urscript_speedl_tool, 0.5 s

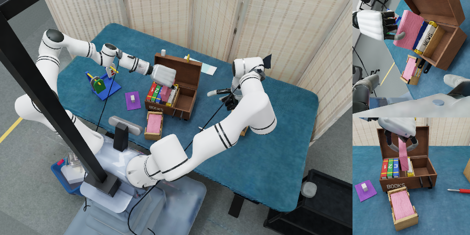R 175 884 647, -79 52 33, 61 73 30, 94, tips -5 70 143, -12 152 152, -15 87 76, -34 78 72, -51 80 66. L -41 966 770, 6 99 11, 95 -2 -31, 26, tips 2 92 123, 21 119 149, 21 87 84, 37 78 73, 54 80 67. Camera 1155, 1 85 53, 100 -1 0

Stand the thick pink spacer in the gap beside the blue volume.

speedl(in_tool([0.000, 0.000, 0.000, 0.00, 0.00, 0.00]), a=5) # right
rq_move(9) # right
set_thumb([0.000, 0.000, 0.000]) # right
set_index([0.000, 0.000, 0.000]) # right
set_middle([0.000, 0.000, 0.000]) # right
set_ring([0.000, 0.000, 0.000]) # right
set_little([0.000, 0.000, 0.000]) # right
speedl(in_tool([0.005, -0.011, 0.012, 0.03, -0.02, -0.02]), a=5) # left
rq_move(255) # left
set_thumb([0.000, 0.000, 0.000]) # left
set_index([0.000, 0.000, 0.000]) # left
set_middle([0.000, 0.000, 0.000]) # left
set_ring([0.000, 0.000, 0.000]) # left
set_little([0.000, 0.000, 0.000]) # left
